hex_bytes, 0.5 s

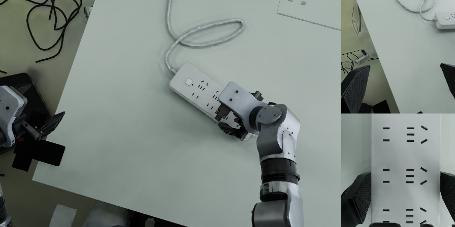R 132 893 171, -40 87 30, 60 -1 80, 69. L -239 761 168, 53 57 63, 77 -3 -63, 82. Camera 915, 0 98 18, 100 0 0

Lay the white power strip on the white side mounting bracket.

9B67DA6AF582820729A84800800800800800800000
